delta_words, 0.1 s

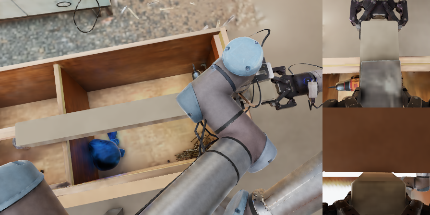R 335 790 229, -98 4 -17, 17 -1 -98, 78. L 220 739 207, 19 98 3, 18 -1 -98, 68. Camera 1229, 0 98 22, 100 0 0

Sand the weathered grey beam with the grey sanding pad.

R right 0 tipaway 0 close 29 L left 63 down 1 near 9 tipleft 4 close 20
